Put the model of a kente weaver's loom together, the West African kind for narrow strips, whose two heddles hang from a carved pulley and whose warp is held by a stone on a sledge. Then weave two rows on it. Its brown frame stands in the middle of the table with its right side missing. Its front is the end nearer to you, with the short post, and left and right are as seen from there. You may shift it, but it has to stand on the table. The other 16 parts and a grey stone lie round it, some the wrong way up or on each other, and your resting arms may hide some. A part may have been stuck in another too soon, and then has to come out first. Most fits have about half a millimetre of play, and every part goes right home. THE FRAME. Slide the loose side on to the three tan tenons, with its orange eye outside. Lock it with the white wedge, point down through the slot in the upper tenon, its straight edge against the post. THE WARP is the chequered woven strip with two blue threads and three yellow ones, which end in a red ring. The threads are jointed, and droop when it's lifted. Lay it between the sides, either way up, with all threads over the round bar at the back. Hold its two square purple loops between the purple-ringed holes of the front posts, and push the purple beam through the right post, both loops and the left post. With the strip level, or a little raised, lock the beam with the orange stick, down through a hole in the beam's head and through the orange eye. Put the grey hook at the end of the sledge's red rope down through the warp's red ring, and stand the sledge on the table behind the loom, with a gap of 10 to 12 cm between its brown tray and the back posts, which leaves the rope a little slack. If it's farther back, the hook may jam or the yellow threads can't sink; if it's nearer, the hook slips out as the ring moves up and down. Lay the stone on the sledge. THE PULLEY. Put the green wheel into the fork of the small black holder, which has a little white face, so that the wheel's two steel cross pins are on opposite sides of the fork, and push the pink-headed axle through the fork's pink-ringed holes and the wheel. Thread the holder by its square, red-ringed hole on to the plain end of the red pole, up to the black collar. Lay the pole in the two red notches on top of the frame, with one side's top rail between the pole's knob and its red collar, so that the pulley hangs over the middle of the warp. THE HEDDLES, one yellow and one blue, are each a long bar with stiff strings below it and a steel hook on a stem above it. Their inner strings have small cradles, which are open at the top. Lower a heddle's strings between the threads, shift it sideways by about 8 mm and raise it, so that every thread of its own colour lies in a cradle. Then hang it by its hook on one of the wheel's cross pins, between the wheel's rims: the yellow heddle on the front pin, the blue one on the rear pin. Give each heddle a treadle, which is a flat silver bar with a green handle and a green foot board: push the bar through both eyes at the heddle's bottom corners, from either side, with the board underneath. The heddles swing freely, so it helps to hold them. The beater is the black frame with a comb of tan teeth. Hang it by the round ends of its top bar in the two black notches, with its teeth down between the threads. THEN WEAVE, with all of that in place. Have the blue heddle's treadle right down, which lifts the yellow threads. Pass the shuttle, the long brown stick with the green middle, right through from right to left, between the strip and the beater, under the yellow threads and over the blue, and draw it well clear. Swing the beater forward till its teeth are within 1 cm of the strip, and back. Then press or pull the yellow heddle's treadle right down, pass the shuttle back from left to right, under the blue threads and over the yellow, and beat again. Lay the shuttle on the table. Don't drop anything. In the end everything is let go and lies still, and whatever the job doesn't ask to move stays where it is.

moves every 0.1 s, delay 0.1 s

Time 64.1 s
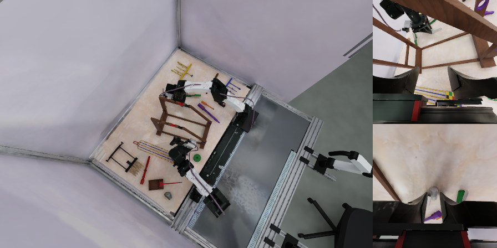C574 R491824385488599499524504597034 L492789310515537592582547468080

R498500502
R498500502
R498500502
R498500502
R498500501
R498500501
R498500501
R498500501
R498500501
R498500501
R498500501
R498500502
R498500501500500501465
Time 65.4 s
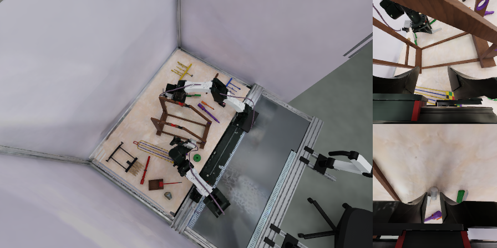C574 R491824385488599499524504597034 L492789310515537592582547468080

R498500501500500501465
R499500500499500501479
R500500500499500501484
R500500499499500500484
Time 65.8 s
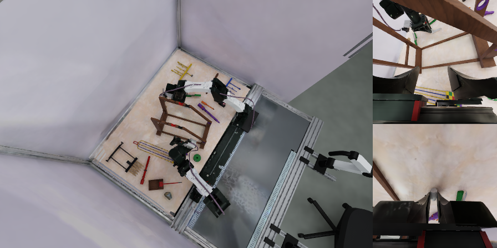C574 R491824385487599500525503597016 L492789310515537592582547468080

R500500499499500500484
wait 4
R500486499499500501490
R499473498
R496463497500499506490
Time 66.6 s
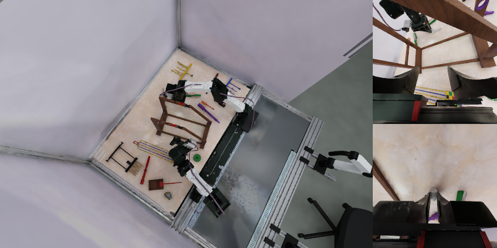C574 R491824385486599500525503597017 L492789310515537592582547468080

R494454497501499510490
R494453496502499515490
R490451496503498520490
R485453496504498525490
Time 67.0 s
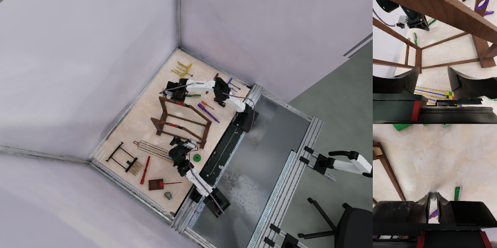C574 R490816385479598501524505597017 L492789310515537592582547468080

R479456495505497528490
R475460494505497530490
R472460493505496531490
R469458492506496532490
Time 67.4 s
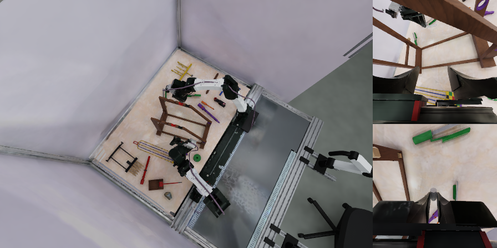C574 R488808385458591504523506597017 L492789310515537592582547468080

R468455492506495533490
R467453492507495534490
R468451492507495534490
R468450492507496534490
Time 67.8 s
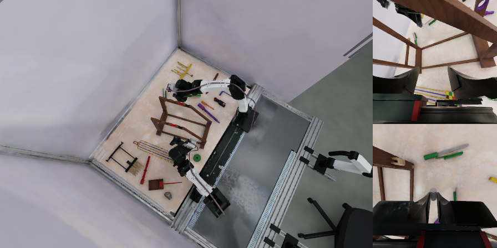C574 R483802383437578506519508598017 L492789310515537592582547468080

R468448492507495535490
R468447491507495535490
R469445491507495535490
R469443491508496536490
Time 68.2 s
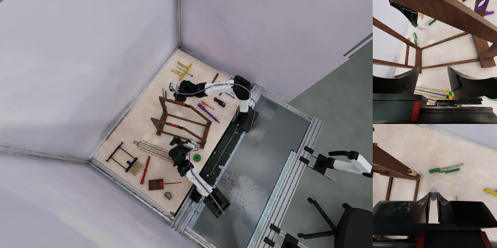C574 R478796382420559508515508599017 L492789310515537592582547468080

R471441491508496536490
R472440491508496537490
R473437491508496537490
R474436491508496537490
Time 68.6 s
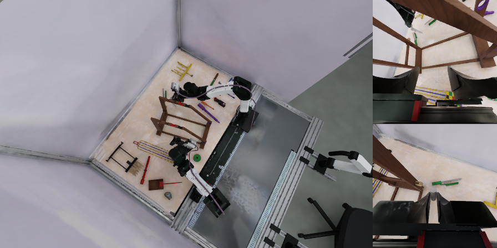C574 R472789381407537508512507599017 L492789310515537592582547468080

R476438489508496537490
R478448487507496533490
R481463485507496527490
R486477486505497520490
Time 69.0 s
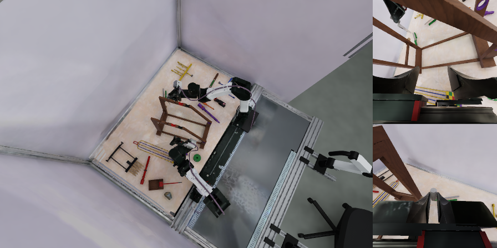C574 R466776379401507507508504600017 L492789310515537592582547468080

R490485486504498514490
R493488486504498510490
R493491487503499508490
R494495487503499506490
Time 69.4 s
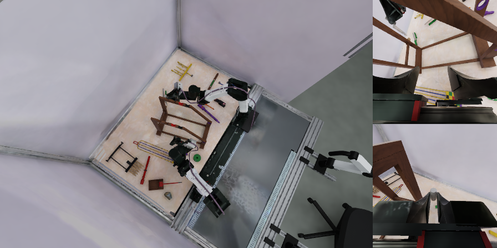C574 R464773377400496505505503600017 L492789310515537592582547468080

R494500488503500505490
R495500489503500504490
R496499492502501503490
R497498495502501503490
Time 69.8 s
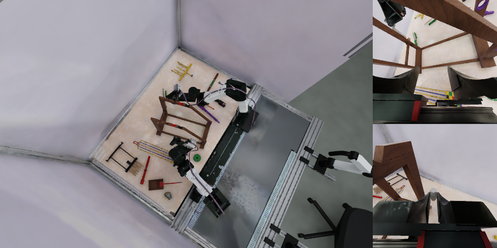C574 R463773373400493503503502600017 L492789310515537592582547468080

R497497498502502503490
R497498498502502503490
R498499498502502502490
R498499498
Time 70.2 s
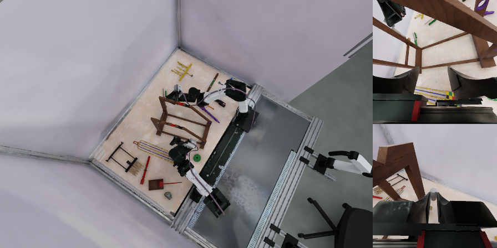C574 R463773373400492504503502600017 L492789310515537592582547468080

R498499497
R498499497
R498499497
R498499497
R498499497
R498499497
R498499497
R498499497
R498499497
R498500499
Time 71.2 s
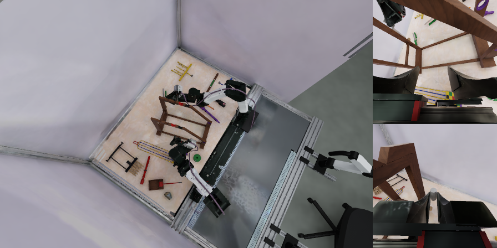C574 R462773373400491504504501600017 L492789310515537592582547468080

hold
R499499501
R500498501
R500498501
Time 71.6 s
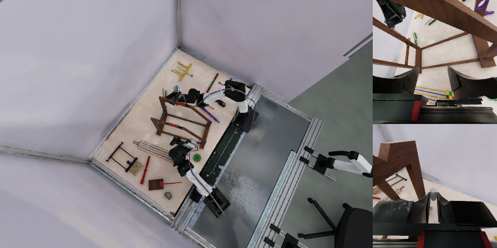C574 R462773372401491505505500600017 L492789310515537592582547468080

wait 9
R500500500500499501490
R501501499
R501503499500498502490
R501506499
R502509499500498502490
R502509499501497502490
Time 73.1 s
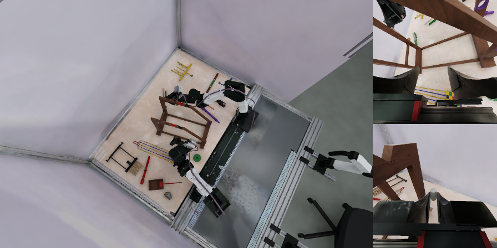C574 R462773372401489505505500600017 L492789310515537592582547468080

R502505499
R501502499
hold
hold
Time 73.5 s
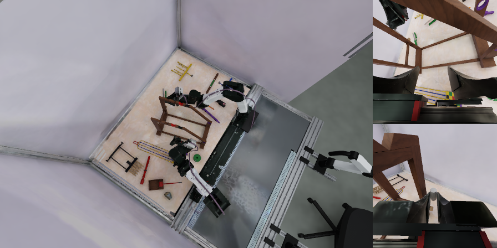C574 R463775371401487503503500600017 L492789310515537592582547468080

R501502502
R501502502
R501503501
R501503500
R501503500
R500503500
R500503500
R500503499
R500503499
R500503499
R500503500
R500503500
R500503499
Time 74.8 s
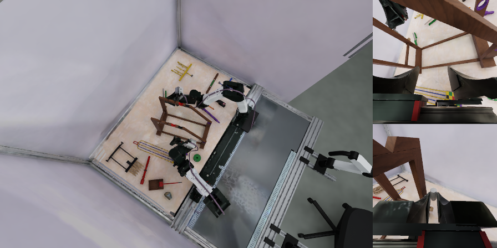C574 R463774371401486502502499600017 L492789310515537592582547468080

R500503499
R500503500
R500503500
R500503500
R500503499
R500503499
R500503499
R500503500
R500503500
R500503500
R500503499
R500503500
R500502499
R500502499
R500502499
R500502500
R500502500
R500502500
R500502500
R500502499
R500502500
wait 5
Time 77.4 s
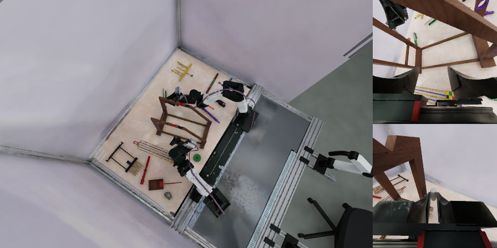C574 R463774371401486501501499600017 L492789310515537592582547468080

R500502499
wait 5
R500503501
R500504502
R500503502
hold
hold
R500498501
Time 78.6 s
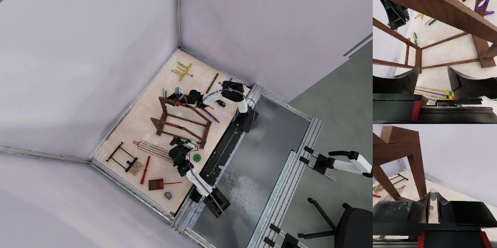C574 R463776371401487501501499600017 L492789310515537592582547468080

R500498501
R500498501
R500498501
R500498501
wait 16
R500500500
R500501499
hold
R500502499
R500503499
R500504499
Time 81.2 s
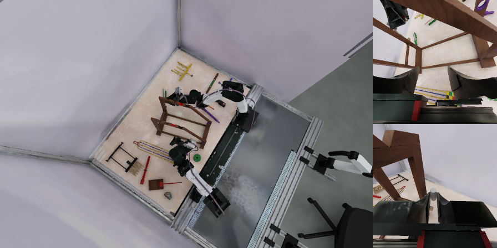C574 R463775371401486501501499600017 L492789310515537592582547468080

R500504499
R500504499
R500503499
R500503499
R500503499
R500503499
R500503499
R500503499
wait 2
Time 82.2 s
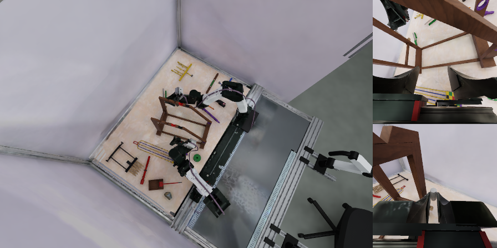C574 R463776371401487501501499600017 L492789310515537592582547468080

hold
R500501500
R500502500
R500502500
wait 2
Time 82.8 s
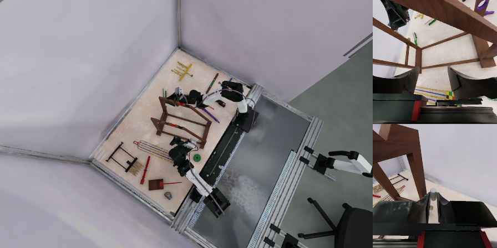C574 R463776371401487501501499600017 L492789310515537592582547468080

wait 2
R500502500
R500504500
R500504500
R500503500
hold
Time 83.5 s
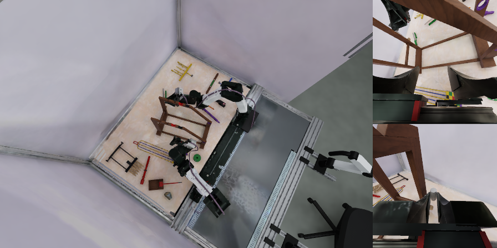C574 R463777371401487501501499600017 L492789310515537592582547468080

hold
hold
R500502500
R500503500
R500503499
R500503499
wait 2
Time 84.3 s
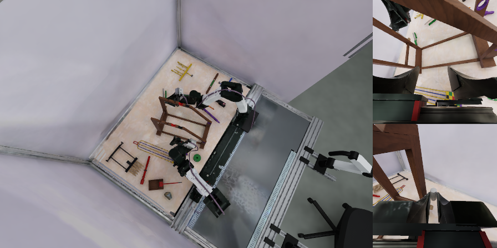C574 R463777371401486501501499600017 L492789310515537592582547468080

hold
R500504500
R500507500
R500509501
R500507500
R500504500
hold
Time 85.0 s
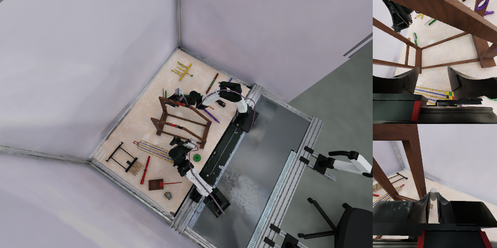C574 R463780371401487501502499600017 L492789310515537592582547468080

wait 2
R500503500
R500505500
R500505500
R500504500
hold
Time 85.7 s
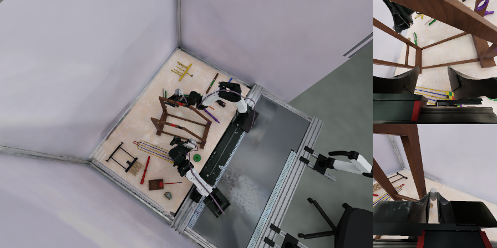C574 R463781371401487502502499600017 L492789310515537592582547468080

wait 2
R500502499
R500504499
R500506498
R500507499
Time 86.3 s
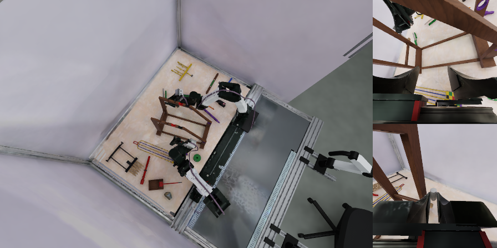C574 R463781371401486502502499600017 L492789310515537592582547468080

R500505499
R500503500
hold
hold
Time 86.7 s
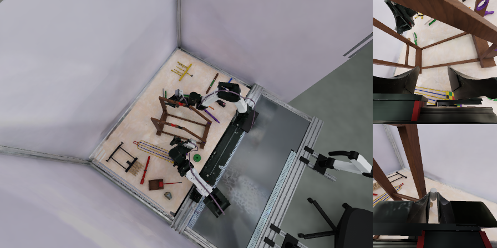C574 R463783371401487502502499600017 L492789310515537592582547468080

hold
R500504500
R500507499
R500506499
R500504500
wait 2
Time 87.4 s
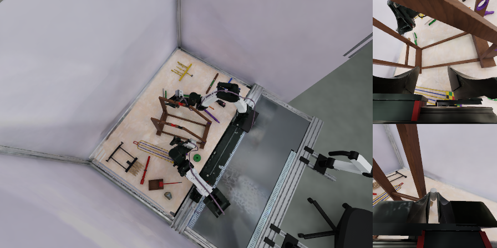C574 R463784371401487502502499600017 L492789310515537592582547468080

hold
R500503499
R500506499
R500506499
R500505500
R499505500
R499505500
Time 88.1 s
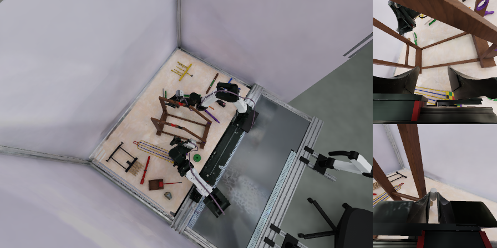C574 R463784371401485502502499600017 L492789310515537592582547468080

R499505499
R499505500
R499505500
R499505500
R499505499
R499505499
R500507500
R501510500
R501509500
R501509500
R500509500500500497490
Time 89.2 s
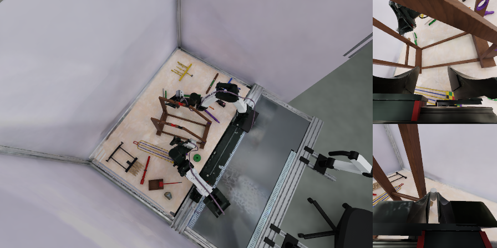C574 R463784371401484502502499600017 L492789310515537592582547468080

R500510500500500497490
R500510500500500497490
R500510500500500497490
R500509500500500496490
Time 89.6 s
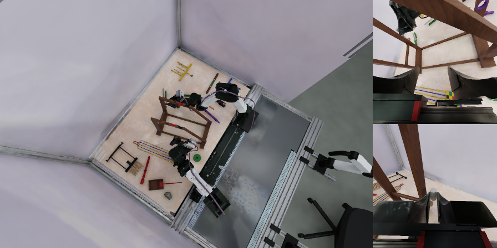C574 R463784371401484502502499600017 L492789310515537592582547468080

R500509500500500496490
R500515500499499494490
R500519501499498493490
R500523500499498492490
R499526498499497491490
R499528497499496490490
R500528498499496490490
R500528498499496489490
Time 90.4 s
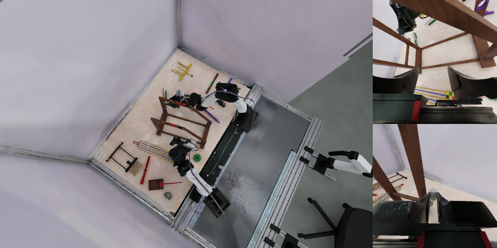C574 R463784372401483502502500600017 L492789310515537592582547468080

R501528497499501489490
R503528497499505489490
R502528497499505489490
R502528499499505489490
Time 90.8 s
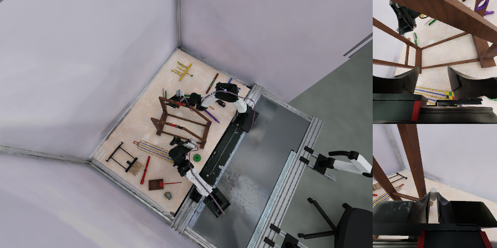C574 R463784372401483502502500600017 L492789310515537592582547468080

R501527499499501489490
R501527499500498490490
R501527499500498490490
R501526500500498490490
R501526497500498490490
R501526497500498490490
R501526497500498490490
R501526497500498490490
R501526497500498490490
R501526497500498490490
R501526497500498490490
R501526497500498490490
R500528497499496489490
R499529498499495489490
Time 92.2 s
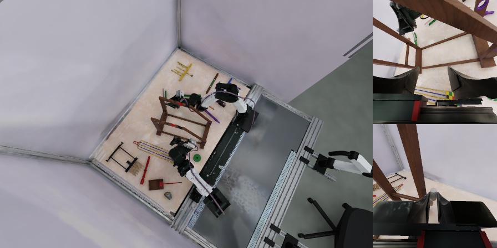C574 R463785372401484504504501600017 L492789310515537592582547468080

R499529498499495489490
R500529499499496489490
R502529498499501489490
R503529497499506489490
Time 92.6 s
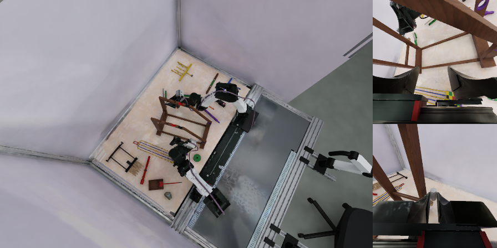C574 R463785371401484501501500600017 L492789310515537592582547468080

R502529497499506489490
R502529500499506489490
R502529500499502489490
R501528501499500489490
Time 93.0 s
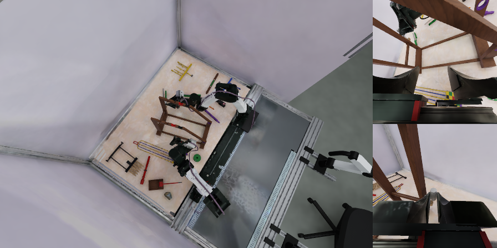C574 R463785371401484503503500600017 L492789310515537592582547468080

R501528501499500490490
R501528501499500490490
R501527500499500490490
R501527499498500490490
R501527499498500490490
R501527499498500490490
R501527500499500490490
R501527500499500490490
R501528499499500490490
R501530499498500490490
R501530499498500490490
R501529499498500490490
R501529499498500489490
R501529499498500489490
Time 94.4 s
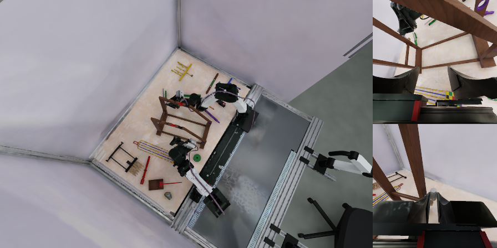C574 R463785371401484503503500600017 L492789310515537592582547468080

R501529500498500489490
R501529500498500489490
R501529500498500489490
R501529499498500490490
R501530499498500489490
R501532498498500490490
R501532499498500489490
R501532499498500489490
R501531500498500489490
R501531500498500489490
R501531500498500489490
R501531499498500489490
R501531499498500489490
R501531499498500489490
R501532499498500489490
R501534499498500489490
R501534499498500489490
R501534500498500489490
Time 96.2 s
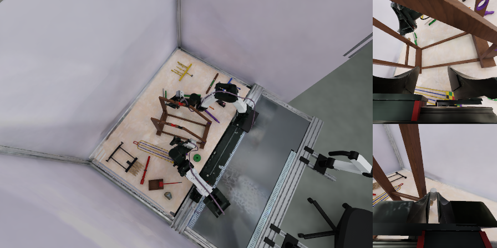C574 R463786371401484502502500600017 L492789310515537592582547468080

R501534500498501489490
R501534500498501489490
R501534499498501488490
R501534501498501488490
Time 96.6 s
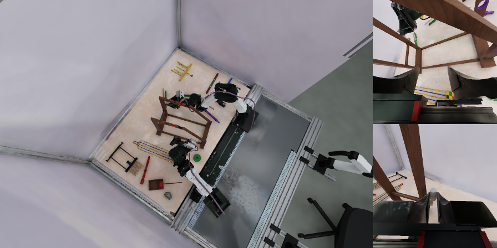C574 R463786371401483502502499600017 L492789310515537592582547468080

R501534501498501488490
R501534502498501488490
R501534501498501488490
R501535501498501488490
R501536500498501488490
R501536500498501488490
R501536501498501488490
R501536501498501488490
R501536501498501488490
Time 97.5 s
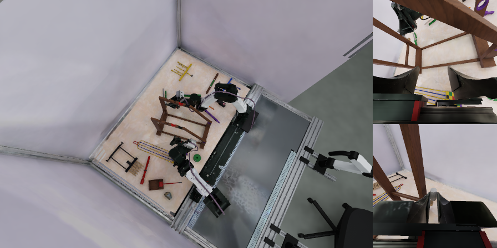C574 R463786371402483502502499600017 L492789310515537592582547468080

R501536500498501488490
R501536501498501488490
R501536501498501488490
R501536501498501487490
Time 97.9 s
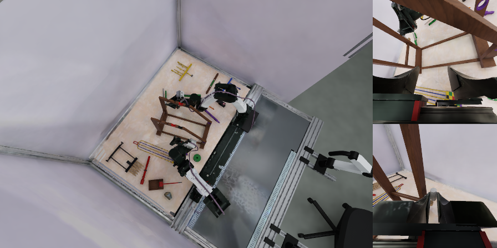C574 R463786371402482502502499600017 L492789310515537592582547468080

R501537501498501487490
R501539501498501487490
R501539501498501487490
R501538500498501487490
R501538500498501487490
R501539500498501487490
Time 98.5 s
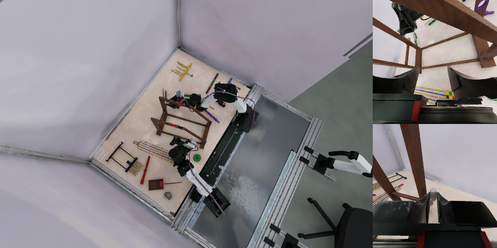C574 R463786371402482502502499600017 L492789310515537592582547468080

R501539501498501487490
R501538501498501487490
R501538501498501487490
R501539501498501487490
R501540501498501487490
R501541501498501486490
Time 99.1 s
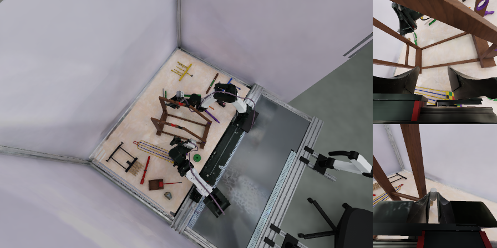C574 R463786371402481502502499600017 L492789310515537592582547468080

R501541501498501486490
R501541500498501486490
R501541500498501486490
R501541500498501486490
R501541501498501486490
R501541501498501486490
R501541501498501486490
R501541501498501486490
